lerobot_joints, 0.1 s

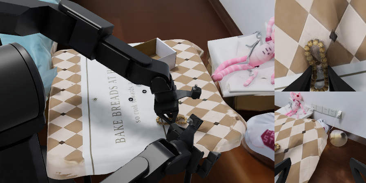R joints 5 11 -6 -104 -11 3 32, 436 -280 70, 92 0 -39, 0 -100 1, 99. L joints 62 2 -95 63 75 24 -58, 478 -120 19, 18 -19 -97, -69 -72 1, 27. Camera -76 -633 764, 48 59 -65, 77 -63 0
{"right_j1.pos": 5.2, "right_j2.pos": 10.7, "right_j3.pos": -5.5, "right_j4.pos": -104.1, "right_j5.pos": -11.4, "right_j6.pos": 3.0, "right_j7.pos": 32.4, "right_grip.pos": 99, "left_j1.pos": 62.4, "left_j2.pos": 2.2, "left_j3.pos": -95.2, "left_j4.pos": 62.8, "left_j5.pos": 74.6, "left_j6.pos": 24.4, "left_j7.pos": -57.7, "left_grip.pos": 27}

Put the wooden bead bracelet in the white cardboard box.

{"right_j1.pos": 5.2, "right_j2.pos": 10.7, "right_j3.pos": -5.5, "right_j4.pos": -104.1, "right_j5.pos": -11.4, "right_j6.pos": 3.0, "right_j7.pos": 32.4, "right_grip.pos": 99, "left_j1.pos": 64.6, "left_j2.pos": 1.0, "left_j3.pos": -94.0, "left_j4.pos": 66.7, "left_j5.pos": 74.6, "left_j6.pos": 26.3, "left_j7.pos": -59.3, "left_grip.pos": 0}
